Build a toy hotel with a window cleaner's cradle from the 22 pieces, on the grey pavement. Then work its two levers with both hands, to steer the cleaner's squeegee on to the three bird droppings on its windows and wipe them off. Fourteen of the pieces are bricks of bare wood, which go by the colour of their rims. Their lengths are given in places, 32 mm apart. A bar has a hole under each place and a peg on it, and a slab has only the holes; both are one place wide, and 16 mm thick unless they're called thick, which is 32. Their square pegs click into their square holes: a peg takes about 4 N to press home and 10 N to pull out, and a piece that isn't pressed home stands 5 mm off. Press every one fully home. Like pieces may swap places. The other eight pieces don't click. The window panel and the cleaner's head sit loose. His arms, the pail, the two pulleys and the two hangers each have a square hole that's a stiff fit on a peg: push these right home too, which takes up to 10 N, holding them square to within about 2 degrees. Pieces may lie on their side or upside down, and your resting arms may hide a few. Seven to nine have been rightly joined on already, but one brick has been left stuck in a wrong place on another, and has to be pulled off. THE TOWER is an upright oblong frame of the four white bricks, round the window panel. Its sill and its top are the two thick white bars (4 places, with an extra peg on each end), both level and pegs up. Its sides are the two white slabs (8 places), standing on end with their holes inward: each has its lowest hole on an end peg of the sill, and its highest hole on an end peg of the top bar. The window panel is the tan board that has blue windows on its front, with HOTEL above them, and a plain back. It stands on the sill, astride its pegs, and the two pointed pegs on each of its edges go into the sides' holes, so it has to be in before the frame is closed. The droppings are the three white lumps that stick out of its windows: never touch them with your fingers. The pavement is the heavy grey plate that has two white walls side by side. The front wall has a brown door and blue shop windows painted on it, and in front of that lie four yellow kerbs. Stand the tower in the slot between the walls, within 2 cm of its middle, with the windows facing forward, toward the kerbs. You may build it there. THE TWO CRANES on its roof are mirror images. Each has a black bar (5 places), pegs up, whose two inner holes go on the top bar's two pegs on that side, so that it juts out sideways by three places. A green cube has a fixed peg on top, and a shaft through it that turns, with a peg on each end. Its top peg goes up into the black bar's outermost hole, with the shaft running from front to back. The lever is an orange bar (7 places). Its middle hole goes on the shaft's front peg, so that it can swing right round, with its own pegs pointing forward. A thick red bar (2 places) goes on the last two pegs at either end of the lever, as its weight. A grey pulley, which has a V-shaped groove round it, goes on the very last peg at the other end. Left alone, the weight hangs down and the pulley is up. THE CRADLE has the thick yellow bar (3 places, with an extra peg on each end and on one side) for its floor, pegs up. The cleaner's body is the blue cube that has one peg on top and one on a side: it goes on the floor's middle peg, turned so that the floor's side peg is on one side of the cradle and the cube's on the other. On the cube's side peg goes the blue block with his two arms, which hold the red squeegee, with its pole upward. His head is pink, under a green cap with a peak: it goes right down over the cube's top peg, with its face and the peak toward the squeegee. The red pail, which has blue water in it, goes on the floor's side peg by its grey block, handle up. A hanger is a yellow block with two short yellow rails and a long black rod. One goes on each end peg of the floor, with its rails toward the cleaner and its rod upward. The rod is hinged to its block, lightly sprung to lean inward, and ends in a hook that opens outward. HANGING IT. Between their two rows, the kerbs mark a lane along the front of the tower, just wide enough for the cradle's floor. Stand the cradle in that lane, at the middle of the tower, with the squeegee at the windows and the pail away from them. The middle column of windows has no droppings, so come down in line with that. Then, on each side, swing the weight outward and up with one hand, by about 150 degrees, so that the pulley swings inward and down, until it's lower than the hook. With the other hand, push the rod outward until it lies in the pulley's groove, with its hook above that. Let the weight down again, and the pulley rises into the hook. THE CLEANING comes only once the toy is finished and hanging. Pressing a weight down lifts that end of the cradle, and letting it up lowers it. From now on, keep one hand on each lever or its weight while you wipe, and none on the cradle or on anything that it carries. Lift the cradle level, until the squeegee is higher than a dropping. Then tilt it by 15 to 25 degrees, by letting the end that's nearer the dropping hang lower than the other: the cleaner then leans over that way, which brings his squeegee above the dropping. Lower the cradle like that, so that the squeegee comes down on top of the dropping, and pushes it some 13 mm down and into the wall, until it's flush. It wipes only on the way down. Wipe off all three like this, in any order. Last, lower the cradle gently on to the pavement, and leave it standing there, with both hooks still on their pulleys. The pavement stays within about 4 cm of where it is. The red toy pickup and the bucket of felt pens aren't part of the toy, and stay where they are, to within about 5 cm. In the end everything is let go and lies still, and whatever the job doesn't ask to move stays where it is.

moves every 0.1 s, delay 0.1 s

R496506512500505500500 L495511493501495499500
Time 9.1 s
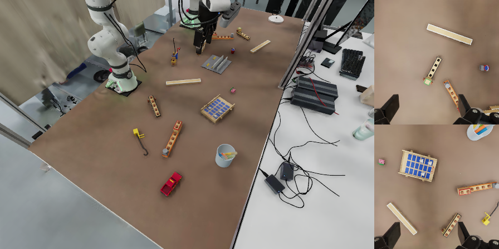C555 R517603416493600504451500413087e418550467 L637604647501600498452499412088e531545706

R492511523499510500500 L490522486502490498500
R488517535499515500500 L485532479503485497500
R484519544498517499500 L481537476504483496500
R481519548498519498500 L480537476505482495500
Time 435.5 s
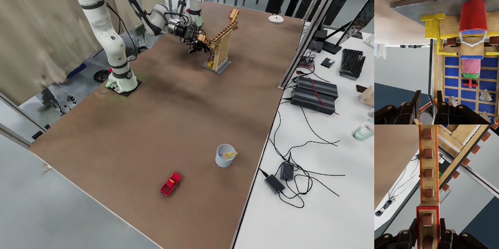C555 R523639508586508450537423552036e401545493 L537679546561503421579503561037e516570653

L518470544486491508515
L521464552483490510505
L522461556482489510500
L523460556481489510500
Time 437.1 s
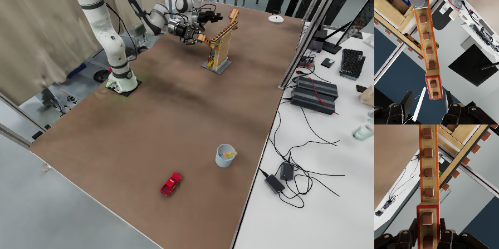C555 R523639508586508450537423552036e401545492 L563643599589479460542570557053e512551680

L516496492493497502500
L513497489494497502500
L512498488495498502500
L512499487496498501500
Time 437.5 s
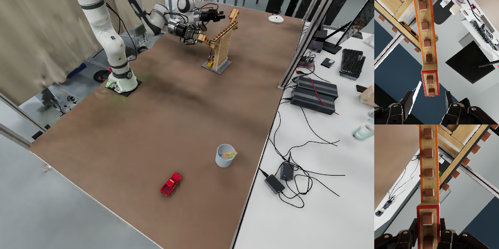C555 R523639508586508450537423552036e401545492 L567641600590478464540574554053e514551680

L512500487496498501500
L512500486496498501500
L509501486497499501500
L507503486
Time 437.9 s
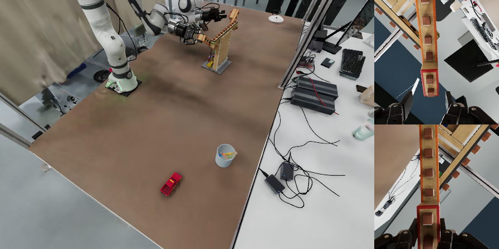C555 R523639508586508450537423552036e401545492 L569640600591477466539576553053e514551680

L504504487
L503505487
L503505487
L503505487
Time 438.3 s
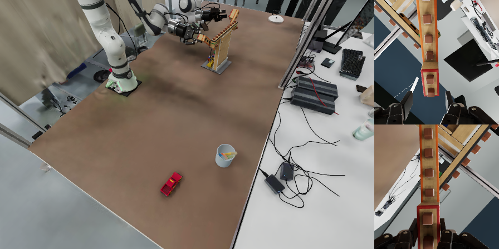C555 R523639508586508450537423552036e401545492 L570639599591477467538576552053e514551680

L503505488
L503504491
L502502494
L501501497
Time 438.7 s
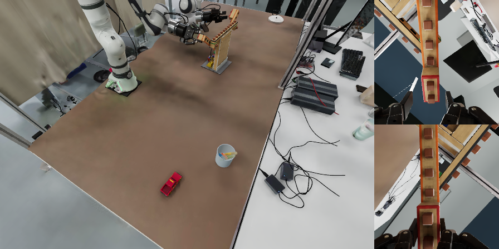C555 R523639508586508450537423552036e401545492 L571641597592477467537577552053e515552677

hold
L499498501
L499497501
L499497502
L499498502
L499498502
L499498502
L499498502
L499498502
R500500501498504497500 L506496498
R500500501495509493500 L513494495
R500500501493512491500 L519493493
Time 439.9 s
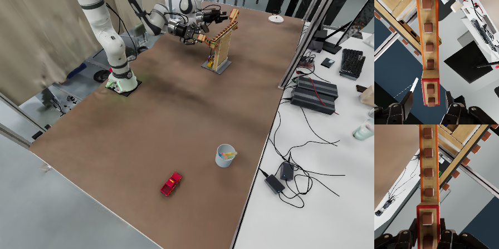C555 R523638508586507449537423552036e402545493 L572641595591477466538577551053e516552677

R500505504494514491500 L522494493
R500510505495513492500 L521497493
R501510505497510493500 L516499493
R500510504499507495500 L513500492
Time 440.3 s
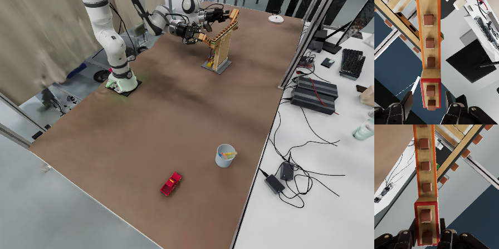C555 R523637507581498441537424554036e407547498 L577638595591475467540577550053e517552677

R499508502500505496500 L511500492
R497506501501504496500 L511500492
R496504501501504497500 L512500492
R496504501501504497500 L512500492
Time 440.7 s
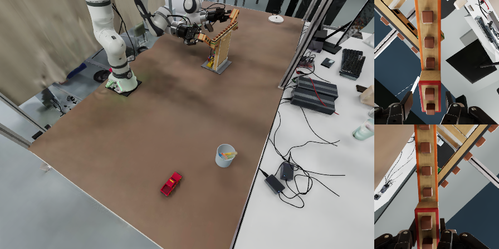C555 R524638508579495439537425554036e411549502 L579638594591475466540577550053e518552678

R497505502501503497500 L510500492502499502500
R499505502 L507501493502499502484
R500504501 L505502494502499502484
L504502494503499502487
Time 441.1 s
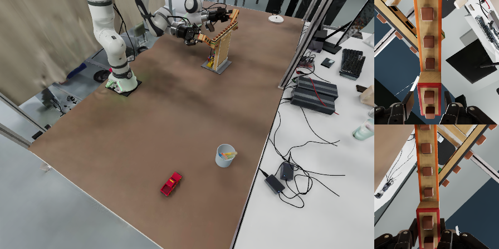C555 R523639508577494437537423552036e412550504 L581637593591475467539577550039e519552678

L504503495503499502500
R499498499 L504503495503499502500
R499498499 L504501496
R499498499 L503500497
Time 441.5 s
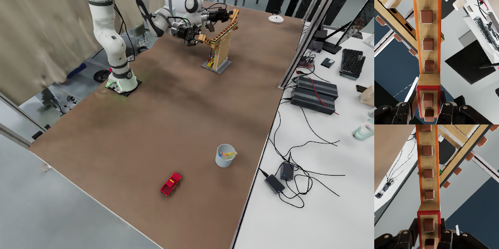C555 R523639508577494437536423552036e413550504 L582638592591477467538577551037e519552678

R499498499
R499498499
R499498499
R499498499
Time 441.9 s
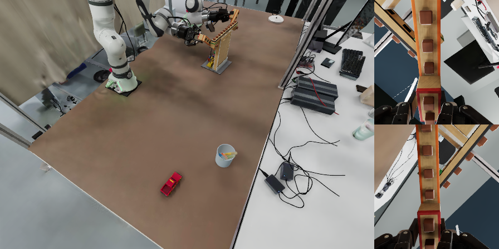C555 R523639508577494437536423552036e413550504 L582638592592477467537577552037e519551678

R499498499
R499498499
hold
hold
hold
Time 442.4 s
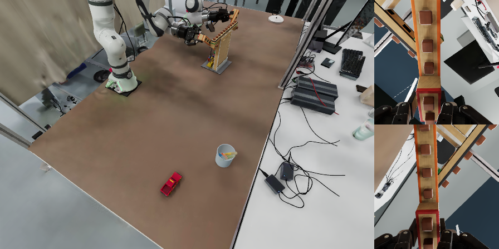C555 R523639508577493437536423552036e413550504 L582638592592477467537577552037e519551678

hold
hold
hold
hold
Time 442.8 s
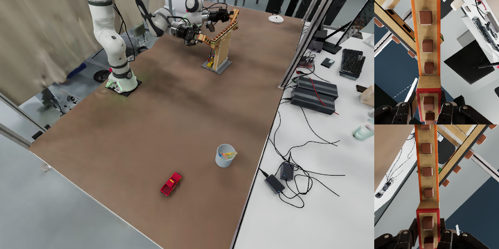C555 R523639508577493437536423552036e413550504 L582638592592477467537577552037e519551678

hold
hold
R501501501500500501464 L499500501500500500464
R501501501500500501464 L499500501500500500464
R501501501500500501467 L499500501500500500467
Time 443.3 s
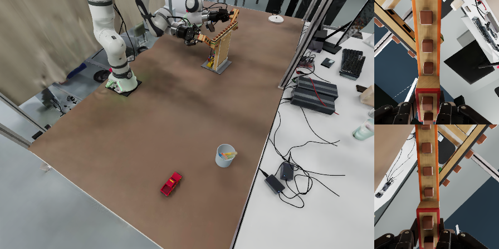C555 R523639508577493437536423552032e413550504 L582638592592477467537577552033e519551678

R501501501500500501468 L499500501500500500469
R501501501500500501468 L499500501500500500469
L499500501500500500469
hold
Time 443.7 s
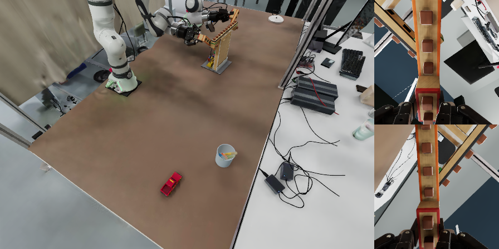C555 R523639508577494437536423552032e412550504 L582638592592477467537577552032e519551678

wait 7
R499502499503500499490 L501502502497500502490
R498504498505500497490 L502504503494500505490
R498507495510500494490 L505507504490500508490
R499509492515500492490 L508510504487500512490
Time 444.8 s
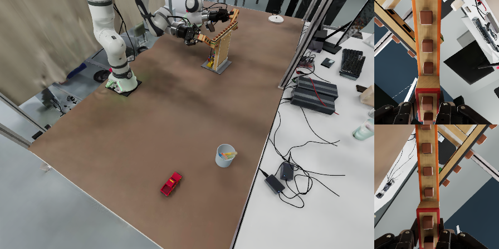C555 R522639508577495436536421550032e412549503 L582638592592478467536579550032e519551679

R499511491517500490490 L509511503485500514490
R499512490517499489490 L510512503484499514490
R499513492516499489490 L508512504484499514490
R498513493516499488490 L507513504484499513490
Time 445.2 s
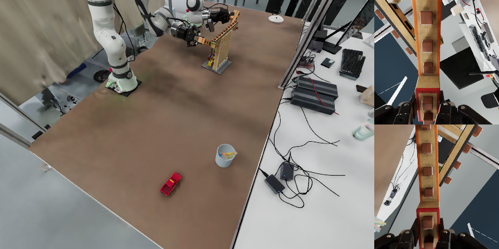C555 R522642506576498435530412538032e412549503 L584641593594484469528588539032e519551680

R498513494516499488490 L506513503484498513490
R499513494516500488490 L505513503484498513490
R499513495515500488490 L505513502484498513490
R499513495514500488490 L505513502484498513490
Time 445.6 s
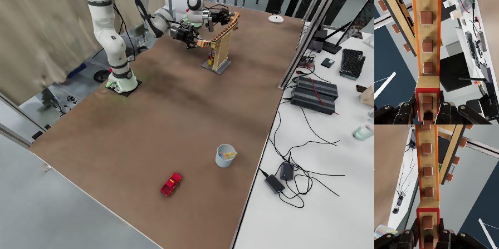C555 R521645505576501435521405524032e412549503 L585644594595490470518595527032e519550681

R500513496514500488490 L505514501484498512490
R500514496514500488490 L504514501484498512490
R501514497514501488490 L504514500484498512490
R501514497514501488490 L503514500485498512490
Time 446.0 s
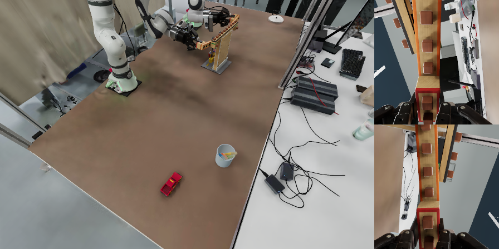C555 R520648504576502435513401511032e413550503 L585647595596495471509599514032e519550681

R501514498514501488490 L503514500485498513490
R502514498514501488490 L503514499485497513490
R502514498514501488490 L502514499485497513490
R503514499514501487490 L502514498484497513490
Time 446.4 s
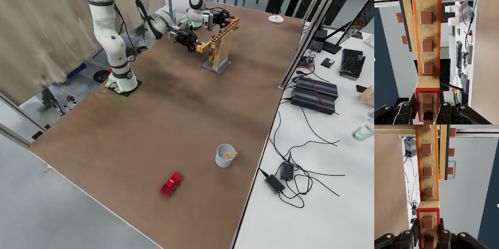C555 R520651504576504435505400500032e414550504 L586650595596500471501600503032e520550682

R503514499513501487490 L502515498484497513490
R504514499513501487490 L502515497484497513490
R504514500513501487490 L501514496484497513490
R505514500514501487490 L501514496484497513490
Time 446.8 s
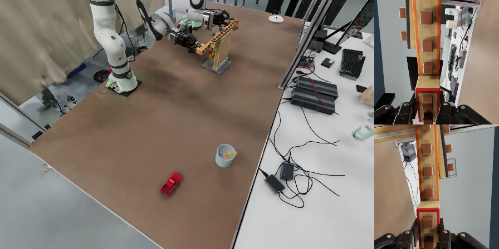C555 R520654504576505435494401485032e416551505 L585653595596506471490599488032e520550683

R505513500512501489490 L501513496486497512490
R505511500510501490490 L501512496487497510490
R505509500508501492490 L501508496491497507490
R505508500506501493490 L502505497495497504490
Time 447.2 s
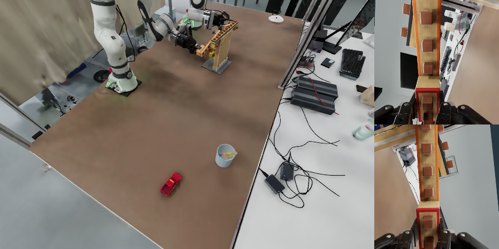C555 R520657505576506436487404475032e417552506 L585656595595510470483596479032e520549683

R505507500506500493490 L503502497498497502490
R505508500507500493490 L503501498500497501490
R505509500508500492490 L503500498501497500490
R506509501508500492490 L503498498503497499490
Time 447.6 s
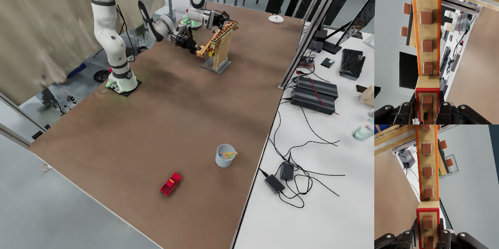C555 R520658505576507436482407468032e418553507 L585656595595510470483596478032e520549683

R506509501508501491490 L504498499504497498490
R506509501508501491490 L503497499504497497490
R506510502509500490490 L503497499504497497490
R506510502510500490490 L503498499504497497490
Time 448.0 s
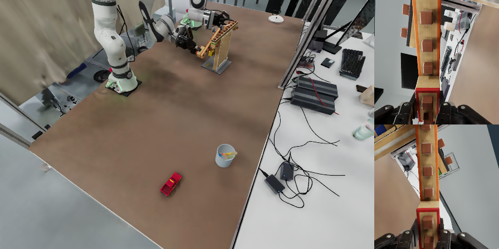C555 R521660506576508436478410462032e419553508 L585655595595509471485597482032e520549683

R507510502510500490490 L503498499503497498490
R507510503510500490490 L503498499503497498490
R507510503510500489490 L503498499503497498490
R508510503511500489490 L503498499502498498490
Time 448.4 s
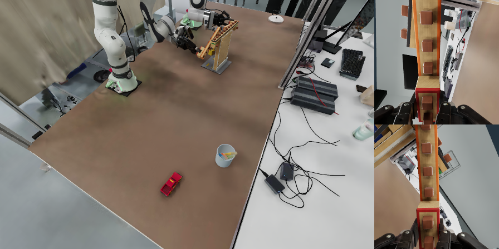C555 R522662507576510436471417452032e420554509 L585654595595508471487598486032e520549683

R508509503510500489490 L503499499502498498490
R508508503509500490490 L503499499501498499490
R507506501505500492490 L503500499
R506505500503499494490 L503500499
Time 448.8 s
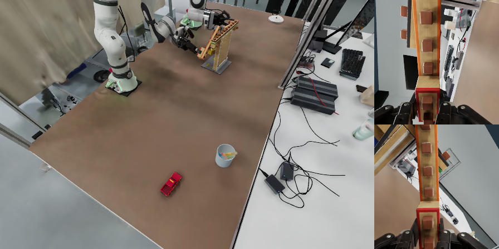C555 R522664508576510436465424445032e421555509 L585654595595508471488598487032e520549683

R505503499501499495490 L503500499
R505503499501499496490 L503500498
R505502499500499496490 L503500498
R505502499500499496490 L503501498
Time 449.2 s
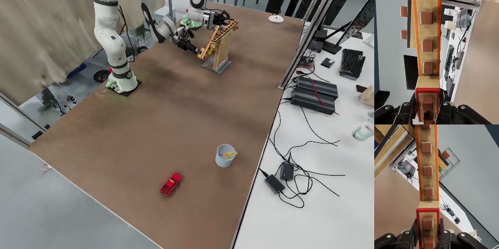C555 R522665508576510436464425444032e422555510 L585654595596507471489599487032e520549683

R504502499499499497490 L503501499
R503501499 L502501499
hold
hold
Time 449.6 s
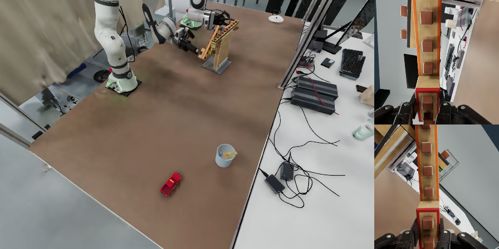C555 R524665508577508437462426444032e423556510 L586654595596507473489599487032e520550682

hold
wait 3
R499499501499500502490 L500499500502500499490
R499498500497500503490 L500498501503500498490
R498496499495500504490 L500497501504500497490
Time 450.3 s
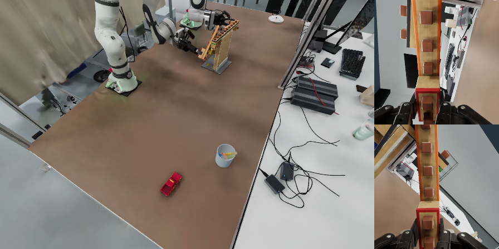C555 R524665508577508437462426444032e424557510 L586653595596507473490599488032e520550682

R497494498492500506490 L500496501506500496490
R497493497491500507490 L500495501506500495490
R496492497490500508490 L499494500507500495490
R495492497490499509490 L499494500507500495490
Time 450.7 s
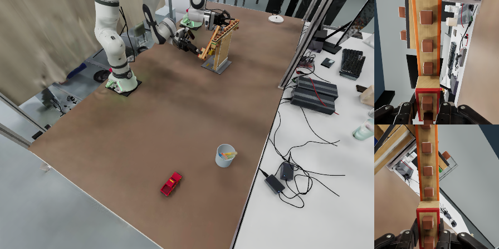C555 R524664507577506436465421450032e424556510 L586652595596505474493600493032e520550682

R495491497491499509490 L499494499507501495490
R495491497491499509490 L499494499507501494490
R495491497491499509490 L499494499507501494490
R495491497491500509490 L498494499508501494490
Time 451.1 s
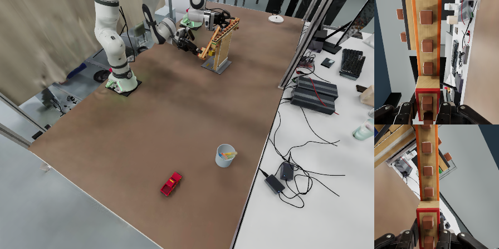C555 R523663506577505436469415457032e423556510 L587651595597502474498600500032e520550682

R494490497491500509490 L498494498508501494490
R494490497492500509490 L498494498508501494490
R494490497492500509490 L498494497507502494490
R494490497492500509490 L498494497507502494490
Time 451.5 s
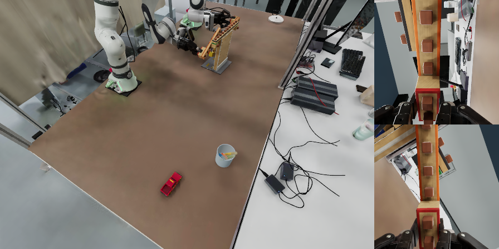C555 R523661505577504436473411463032e423556510 L587649596597500475502600506032e520550681

R494491497492500509490 L498494497508502494490
R494491498492500509490 L497493496508502493490
R494491498492500509490 L497493496508503493490
R494492498493500508490 L497494496507503494490
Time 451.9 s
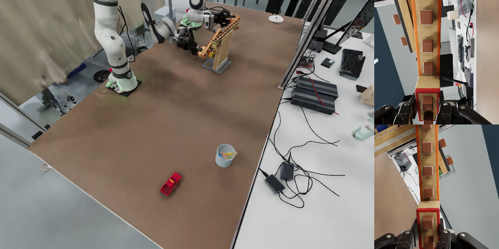C555 R523659505576503436479407471032e421555509 L587647596597497475507599514032e520550681

R494492498494500508490 L498495496506503495490
R494494499496500506490 L498496496505503496490
R494495499497500505490 L498497496504503496490
R495496499498500505490 L498498496503503497490
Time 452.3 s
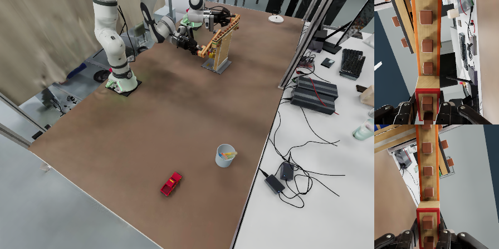C555 R523658504576503436482405475032e421554508 L587646595597495475509598518032e520550681

R495496499498500504490 L498498496502503497490
R495496499499500504490 L498499496502503497490
R495496500499500504490 L498499497501503498490
R495497500500500503490 L498500497501503499490
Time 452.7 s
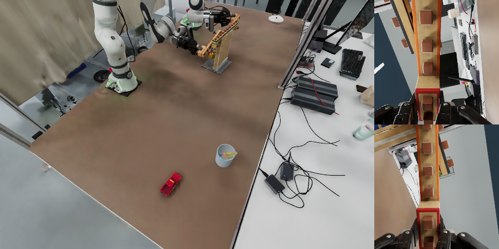C555 R522657504576503436484404477032e420554508 L587646595596494474512597519032e520550681

R496498500 L498500497
R497499500 L497500498
R498499500 L498501499
L498501499
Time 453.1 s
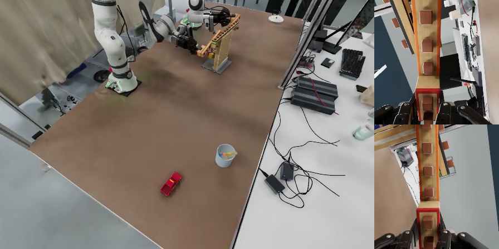C555 R521657504576504436486404477032e419553507 L586646595596493473513597520032e520551680

hold
hold
hold
hold
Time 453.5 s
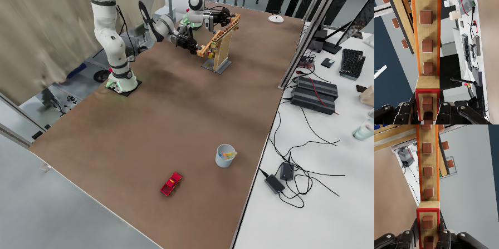C555 R521657504576505436486404476032e418553507 L586646595596493473513597520032e520551680

hold
hold
hold
hold
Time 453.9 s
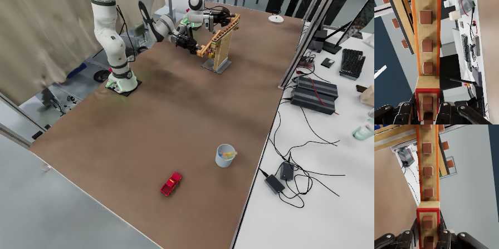C555 R521657504576505436486404476032e418553507 L586646595596493473513597520032e520550681

hold
hold
hold
hold
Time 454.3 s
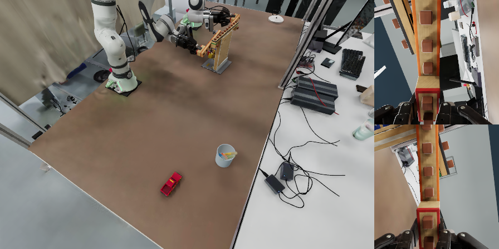C555 R521657504576505436486404476032e418553507 L586646594596494472512597520032e520550681

R500499500499501501490 L500501500499500501490
R499498499497501502490 L500502500498500501490
R499496499495500503490 L500504501495500503490
R499494499493500505490 L501506501493499505490
R500493499492500506490 L501508502491499506490
R500492499492500506490 L502509502490499507490
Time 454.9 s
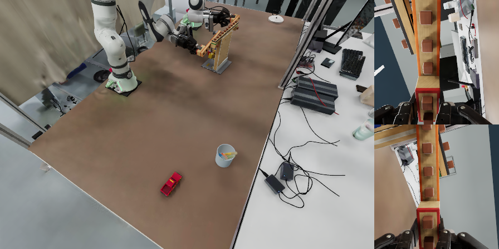C555 R521656504576504435488403480032e418553507 L586647594596495472510598517032e520550681

R500493499492499506490 L501510503488499508490
R500493500492499506490 L501510503488498509490
R500493500493499505490 L501511503487498510490
R500494500493499505490 L501511502487498510490
